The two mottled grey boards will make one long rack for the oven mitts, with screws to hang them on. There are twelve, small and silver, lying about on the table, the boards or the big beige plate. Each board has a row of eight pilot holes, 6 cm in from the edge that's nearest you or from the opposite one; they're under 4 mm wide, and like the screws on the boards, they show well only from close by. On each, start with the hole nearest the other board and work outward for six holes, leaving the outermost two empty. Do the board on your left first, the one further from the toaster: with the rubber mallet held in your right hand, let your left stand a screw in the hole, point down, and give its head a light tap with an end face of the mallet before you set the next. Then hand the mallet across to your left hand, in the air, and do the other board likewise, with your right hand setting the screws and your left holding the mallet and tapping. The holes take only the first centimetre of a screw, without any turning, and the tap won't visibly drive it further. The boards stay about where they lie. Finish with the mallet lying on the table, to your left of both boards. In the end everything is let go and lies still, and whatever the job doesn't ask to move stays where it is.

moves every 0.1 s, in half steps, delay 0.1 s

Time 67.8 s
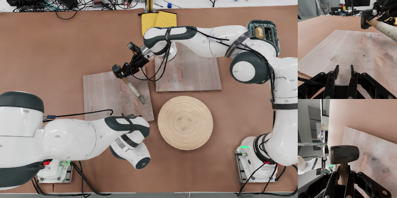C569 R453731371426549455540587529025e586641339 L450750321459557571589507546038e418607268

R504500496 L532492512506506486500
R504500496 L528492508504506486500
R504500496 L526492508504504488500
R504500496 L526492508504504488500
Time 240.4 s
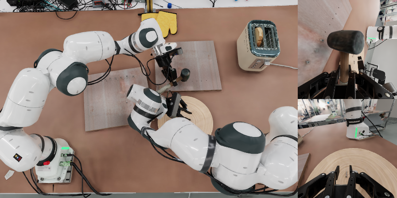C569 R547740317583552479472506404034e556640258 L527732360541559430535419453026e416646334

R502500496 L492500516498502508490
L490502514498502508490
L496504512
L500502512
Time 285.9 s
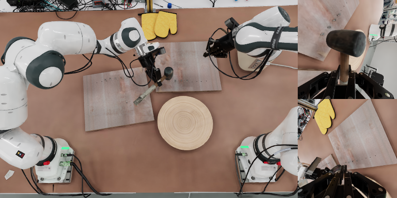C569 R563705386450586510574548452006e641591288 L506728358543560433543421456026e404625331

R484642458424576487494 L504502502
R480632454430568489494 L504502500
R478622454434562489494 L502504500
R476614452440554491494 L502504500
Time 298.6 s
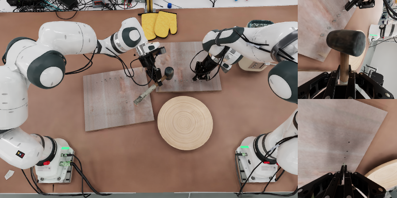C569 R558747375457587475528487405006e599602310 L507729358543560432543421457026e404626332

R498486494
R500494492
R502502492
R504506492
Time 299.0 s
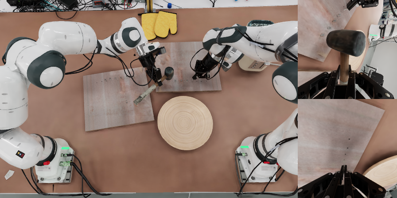C569 R557744375457587475528487405006e600601309 L507729358543560432543421457026e404626332

R504506494
R502504498
hold
hold
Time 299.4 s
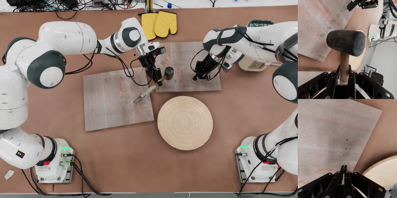C569 R558745374457587475528486405006e600601309 L507729358543560432543421457026e404626332

hold
R498502506
R498504508
R498506508
R498508508
R498508508
R498508508
R498510508
R498510508
R498512508
R498512508
R498510508
R496508508
R496508508
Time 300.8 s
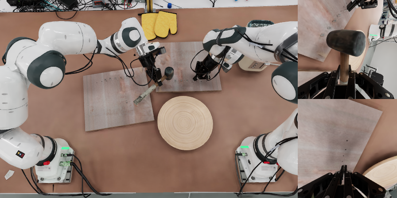C569 R558746374457587474528486405006e600601309 L507729358543560432543421457026e404626332

R496506508
R496504506
R496504504
hold
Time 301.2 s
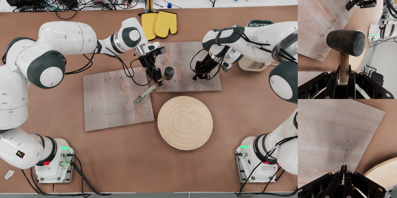C569 R558746375457587475528486405006e599602310 L507729358543560432543421457026e404626332

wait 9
R502498498
hold
R502500498
hold
hold
hold
R500502498
hold
hold
R502504498
R502504498
R502504498
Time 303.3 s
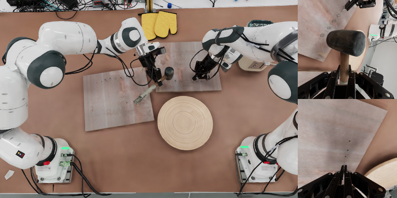C569 R557747375457586475528486405006e599602310 L507729358543560432543421457026e404626332

hold
hold
R500504500
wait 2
R500504502
R500504502
R500504502
R502504502
R502506502
R500504502
R500504502
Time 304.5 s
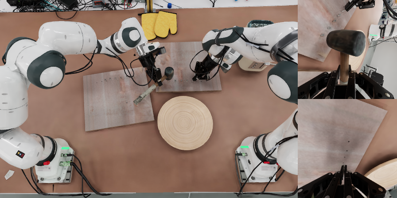C569 R558748375457586474528486405006e598603310 L507729358543560432543421457026e404626332

hold
R498502502
hold
R500502502
R500502502
R500504502
R500508502
R500510502
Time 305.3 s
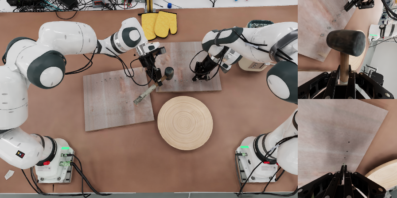C569 R557748375456586475528486405006e598603310 L507729358543560432543421457026e404626332

R500514502
R500514502
R500514500
R500512500
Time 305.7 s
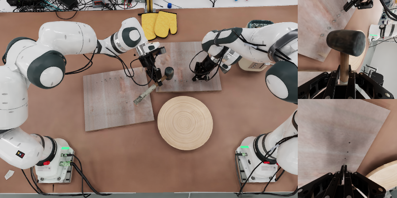C569 R557749375456586475528487405006e598603311 L507729358543560432543421457026e404626332

R500508500
R500506500
hold
hold
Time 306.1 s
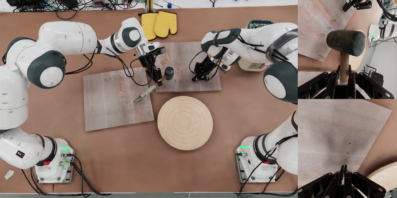C569 R557750375457587475528486405006e597604311 L507729358543560432543421457026e404626332

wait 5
R502496500
R502492500
R502490498500500500514
R502486498500500500512
R502470498500500500512
R502454498
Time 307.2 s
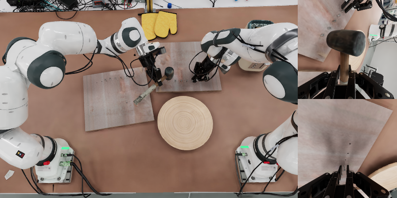C569 R557750375457587475528486405018e597604311 L507729358543560432543421457026e404626332

R502438498
R502422494
R512420490500496498500 L524500498500496500490
R522426484502490494500 L548500498500492500490
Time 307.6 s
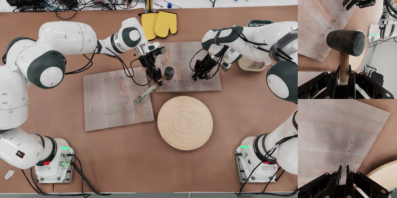C569 R558745377457587476529488405018e600602310 L507729358543560432543421457026e405627332

R554436480510476486508 L592502495498486500490
R580444477518462478508 L626502493496482500490
R604448475526452474515 L654504493494478500490
R614450475534444474507 L668506494492476500490
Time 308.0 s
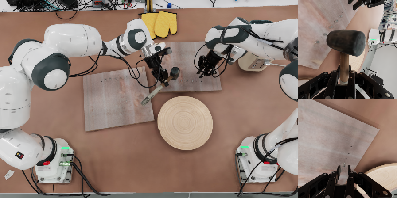C569 R569740379472593476545491411027e606598306 L521729357546561436547422459026e410631331

R598454473534450480511 L662510497492478500490
R580458471530454488500 L652512503492478498490
R542468468520470498500 L618516509492482496490
R516474470512484504500 L588518513494486496490
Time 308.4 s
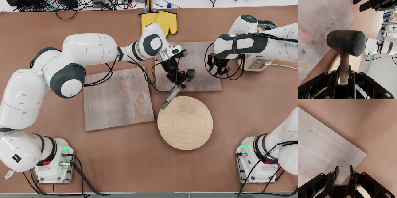C569 R584736378488598485564496423038e615594301 L542731354551561439552422465026e419641330

R500482476506492506500 L552512514494490496490
R496486482504494504500 L528502516496492496490
R496488486504496502500 L514494514496494496490
R496488488504496502500 L508488508498496496490
